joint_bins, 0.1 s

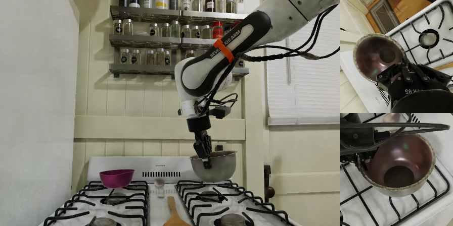R joints -11 9 17 -111 -18 114 -17, 576 1 108, -4 -24 -97, -51 84 -18, 10. Camera 47 529 209, 81 -58 9, -58 -82 0

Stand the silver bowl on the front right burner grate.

130 120 129 120 131 129 130 0
